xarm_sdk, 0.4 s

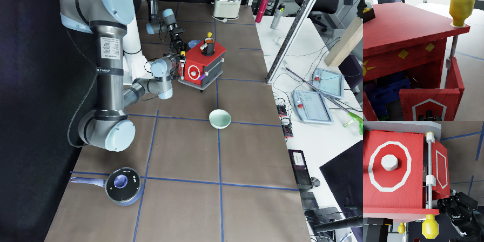R 328 -146 294, 26 88 -39, -96 28 0, 39. L 334 17 160, 38 -70 -61, -88 -47 0, 16. Camera 404 -1125 1024, -3 57 -82, 100 7 1
right.set_servo_cartesian([327.9, -146.0, 293.9, -179.9, 66.8, -106.2])
right.set_gripper_position(381)
left.set_servo_cartesian([333.7, 16.8, 160.2, -179.6, -52.3, -62.0])
left.set_gripper_position(159)

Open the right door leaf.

right.set_servo_cartesian([327.9, -146.0, 293.8, -179.9, 66.9, -106.2])
right.set_gripper_position(379)
left.set_servo_cartesian([327.7, 12.5, 161.3, -179.8, -52.6, -64.5])
left.set_gripper_position(0)
